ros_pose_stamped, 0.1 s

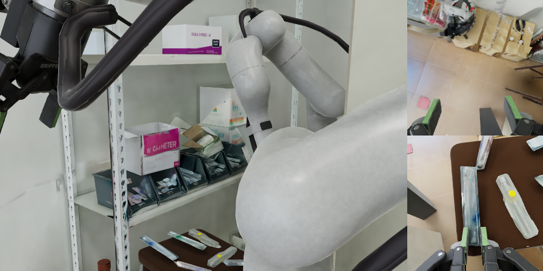R 137 -21 738, 39 53 -75, 80 -60 0, 21. L 345 531 1168, 47 3 -88, -1 -100 -3, 91. Camera -48 917 1265, 33 -92 -21, -94 -34 0
right_pose: {position: {x: 0.1371, y: -0.0205, z: 0.7379}, orientation: {x: -0.836, y: -0.422, z: -0.315, w: 0.157}}
right_gripper: {position: 0.0211}
left_pose: {position: {x: 0.3449, y: 0.5307, z: 1.1685}, orientation: {x: -0.970, y: 0.007, z: -0.243, w: 0.015}}
left_gripper: {position: 0.0905}

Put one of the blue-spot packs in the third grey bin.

right_pose: {position: {x: 0.1373, y: -0.0221, z: 0.7543}, orientation: {x: -0.836, y: -0.422, z: -0.315, w: 0.156}}
right_gripper: {position: 0.0004}
